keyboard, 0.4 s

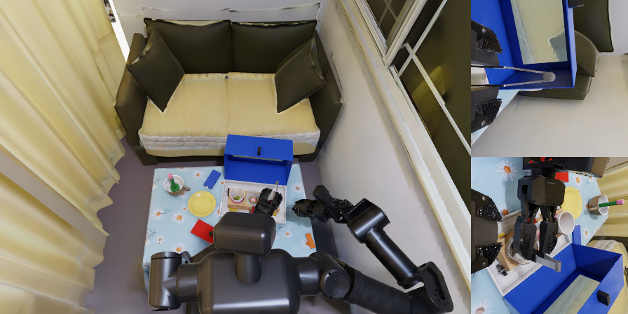R 269 1144 487, -61 70 38, 54 1 84, 0. L 188 1224 595, 44 28 86, 89 1 -46, 27. Camera 1392, 1 84 55, 100 -1 0

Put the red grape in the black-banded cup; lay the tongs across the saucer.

L> d2 r44 w2 x2
